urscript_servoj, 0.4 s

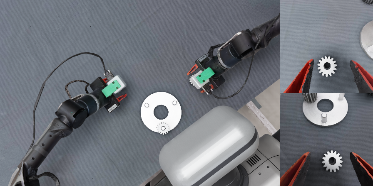R joints 4 116 -41 -30 -42 -13, 241 -157 55, 1 64 -77, 100 -1 1, 62. L joints -16 142 -70 10 45 25, 385 61 57, -1 -64 -77, -100 3 0, 62. Camera 265 63 1344, 5 -4 -100, -62 -79 0
servoj([0.0614, 2.0333, -0.7070, -0.5281, -0.7385, -0.2320]) # right
rq_move(79) # right
servoj([-0.2863, 2.4858, -1.2246, 0.1767, 0.7777, 0.4334]) # left
rq_move(80) # left

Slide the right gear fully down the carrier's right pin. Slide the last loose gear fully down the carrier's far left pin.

servoj([0.0655, 2.0280, -0.7211, -0.5064, -0.7198, -0.2598]) # right
rq_move(78) # right
servoj([-0.2888, 2.4929, -1.2558, 0.1511, 0.7728, 0.4667]) # left
rq_move(78) # left
